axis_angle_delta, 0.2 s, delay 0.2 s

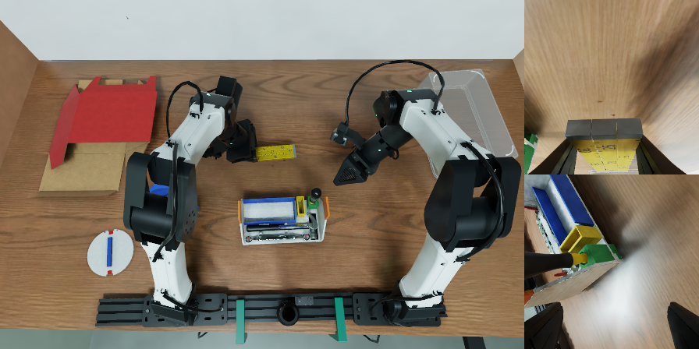R 312 -135 109, -29 58 -76, 67 -45 -59, 70. L 393 88 73, 0 -41 -91, 100 3 -1, 40. Camera 32 53 820, 37 2 -93, 0 -100 -2

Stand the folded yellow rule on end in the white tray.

right rotation: -0.31 -0.94 -0.15 0.1; gripper: 7.0
left position: -1.2 -0.4 8.2; rotation: -0.13 -0.62 -0.78 37.9; gripper: 0.0
